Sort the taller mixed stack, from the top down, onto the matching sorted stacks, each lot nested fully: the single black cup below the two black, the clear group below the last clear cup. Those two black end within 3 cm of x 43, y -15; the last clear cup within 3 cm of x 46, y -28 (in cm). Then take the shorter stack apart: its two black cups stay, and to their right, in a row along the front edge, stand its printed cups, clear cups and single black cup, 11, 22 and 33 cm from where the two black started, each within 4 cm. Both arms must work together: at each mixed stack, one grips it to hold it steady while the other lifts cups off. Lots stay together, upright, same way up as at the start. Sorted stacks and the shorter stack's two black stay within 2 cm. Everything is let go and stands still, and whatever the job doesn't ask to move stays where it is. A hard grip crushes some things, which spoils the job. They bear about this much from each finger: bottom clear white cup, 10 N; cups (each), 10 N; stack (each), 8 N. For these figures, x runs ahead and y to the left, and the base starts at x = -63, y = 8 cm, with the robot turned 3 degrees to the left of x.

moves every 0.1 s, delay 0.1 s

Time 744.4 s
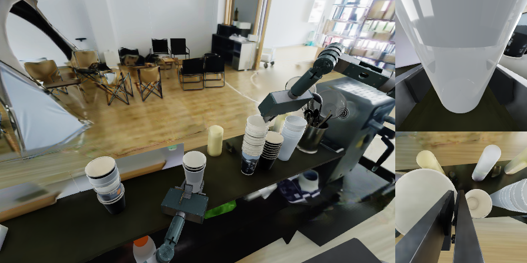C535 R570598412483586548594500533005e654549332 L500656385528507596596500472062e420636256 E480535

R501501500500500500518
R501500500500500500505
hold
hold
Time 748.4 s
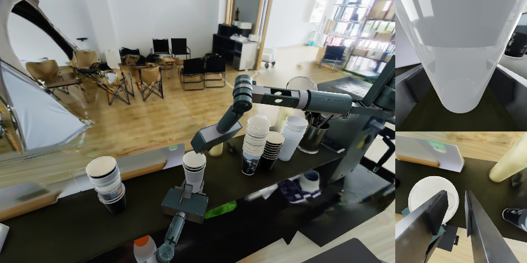C535 R508617389471586541582501557022e615552355 L500656385528507596596500472062e420636256 E480535

R498527499e496512502
R501514499e498506501
R500503499
hold
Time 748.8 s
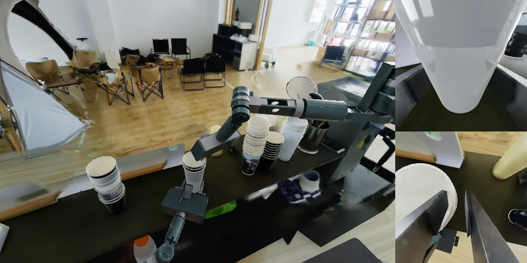C535 R509625389471587541583501556022e615555356 L500656385528507596596500472062e420636256 E480535

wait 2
R499498501
R497496501
R498497500501500500484
R500499500501500500484
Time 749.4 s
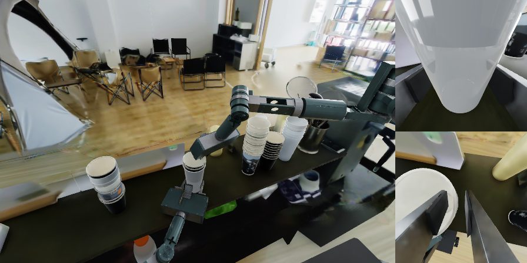C535 R508624389471586541583501556016e614555356 L500656385528507596596500472062e420636256 E480535

hold
hold
hold
hold
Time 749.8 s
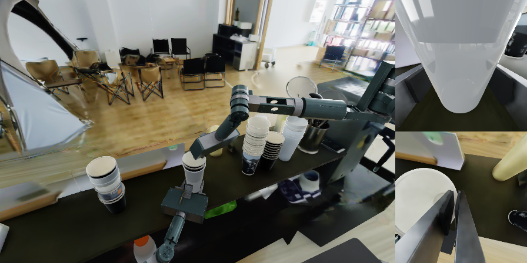C535 R507624389471586542583501556005e614555356 L500656385528507596596500472062e420636256 E480535

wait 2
R500494500
R500488500
R499486501
R499486500
R500485500
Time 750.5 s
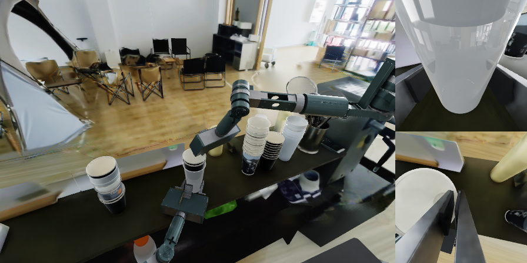C535 R507620389471586542583500556005e614553356 L500656385528507596596500472062e420636256 E480535

R500487500
R500493501
hold
hold
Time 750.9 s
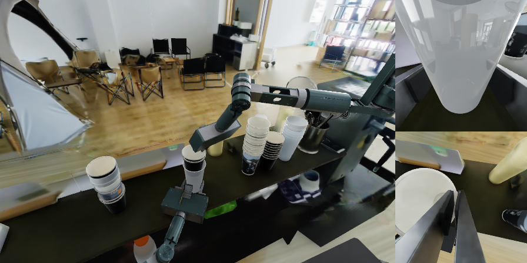C535 R507616389471586542582500557005e614550355 L500656385528507596596500472062e420636256 E480535

hold
R501476501e499490499
R505425498500501499500e500467495
R508388489e501452490
R507407486501499501500e503461489
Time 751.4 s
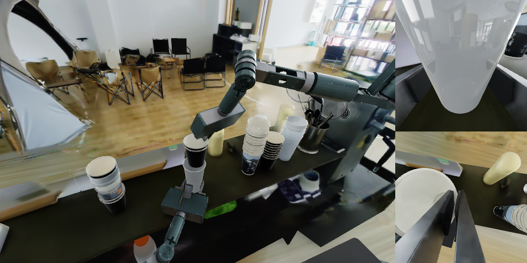C535 R510596388473587541583499556005e614544354 L500656385528507596596500472062e420636256 E480535

R502457494e503482494
R501492499
hold
hold
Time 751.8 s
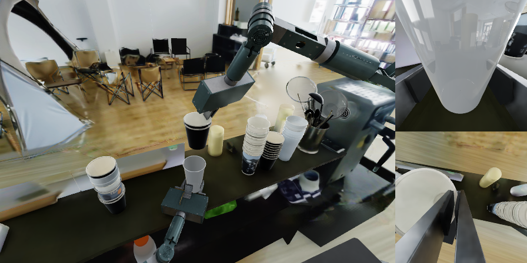C535 R510578385471586542582500557005e615535352 L500656385528507596596500472062e420636255 E480535

hold
R508498507e506500499
R529492523501503500500e522501494
R558486541501507500500e540503488
R583483550501510499500e553505480
R602482550500511500500e561508472
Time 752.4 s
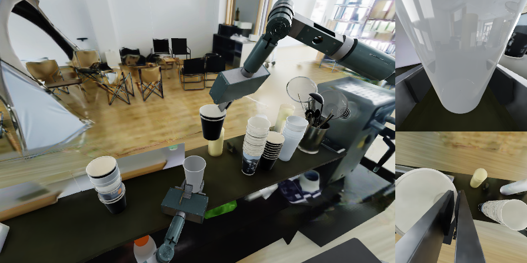C535 R528574396475586544585498552005e626536348 L500656385528507596596500472062e420636256 E480535

R614483544500511501500e564511465
R615488533500511501500e559514461
R604493520499510501500e549514462
R583496510499508501500e536512468
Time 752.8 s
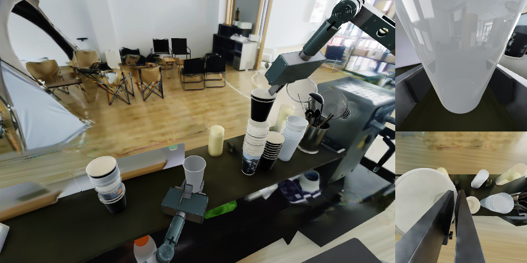C535 R574569412482586548592498539005e650541334 L500656385528507596596500472062e420636256 E480535

R550499504500505501500e521508479
R519500501e508504492
R503500500
hold
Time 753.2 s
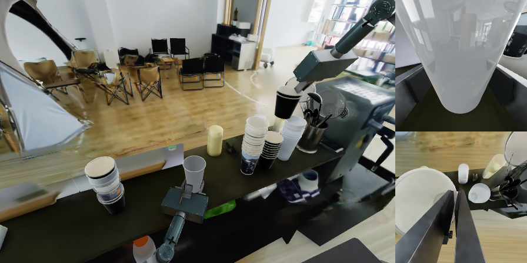C535 R593568414484586548595500532005e659544326 L500656385528507596596500472062e420636256 E480535

hold
hold
R500510504e501503500
R499538511e504510498
R500568514e508516495
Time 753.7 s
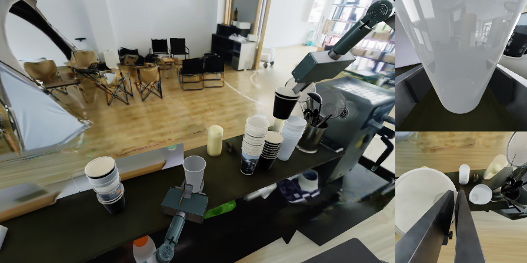C535 R592571416483586549594500533005e659545326 L500656385528507596596500472062e420636256 E480535

R502582509e510518492
R502576502e509516492
R502553498e506510494
R502523497e502504498
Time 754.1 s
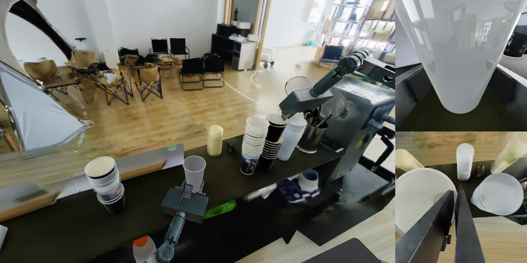C535 R592602419483586548594500533005e662552323 L500656385528507596596500472062e420636256 E480535

R501504499
hold
hold
hold
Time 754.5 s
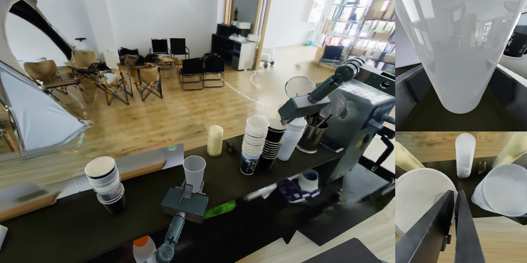C535 R592605419483586548594500533005e663553323 L500656385528507596596500472062e420636256 E480535

R500506500 L500499501500500500518
R500512500 L500499500500500500518
R500514500 L500500500500500500505
R500514500
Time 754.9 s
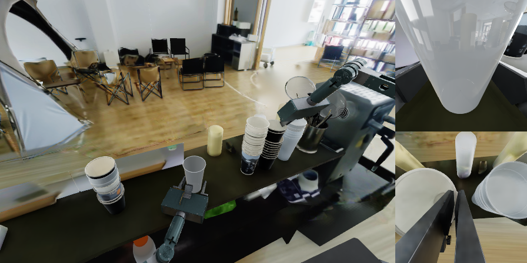C535 R592608419483586548594500533005e663553322 L500656385528507596596500472080e420636255 E480535

R500513500 Le506503493
R500513499 Le507503492
R500511499
R500509500
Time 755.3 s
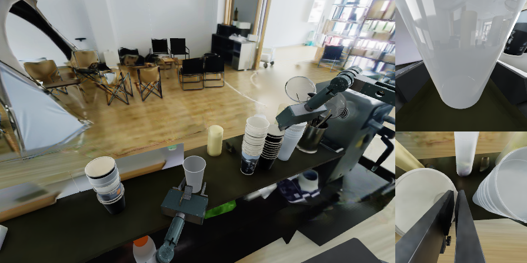C535 R592613419483586548594500533005e663554322 L500657384528508596596500472080e421637254 E480535

R500508500
R500505500500500500517
R500501500500500500517
R500500500500500500505
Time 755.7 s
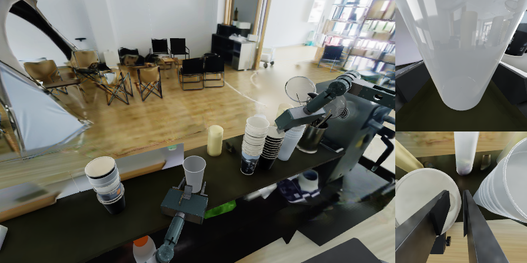C535 R592616419483586548594500533020e664554322 L500657385528508596596500472080e421637254 E480535

hold
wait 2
R500496500
R500493500
R500493500
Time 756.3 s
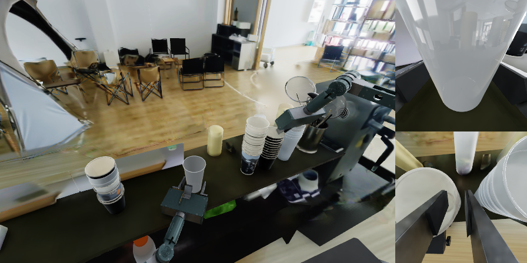C535 R592616419483586548594500533022e664554322 L500657385528508596596500472080e421637254 E480535

R500493500
R499493501
R499494501
R500495500
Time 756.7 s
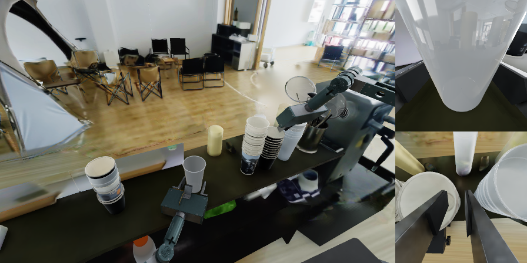C535 R592613419484586548594499533022e664554322 L500657385528508596596500472080e421637254 E480535

R500495500
R500495500
R499495500
R500495500
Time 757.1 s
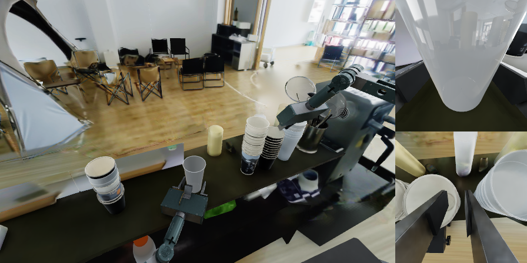C535 R592611419484586548594499533022e664554322 L500657385528508596596500472080e421637254 E480535

R500495501 Le503501496
R499495501 Le503502496
R499495500
R500495500
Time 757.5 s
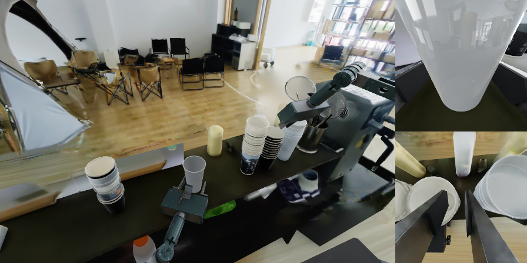C535 R593609419484586548594499533022e664553322 L500657385528508596596500472080e422637253 E480535

R500495500
R500497500
hold
hold
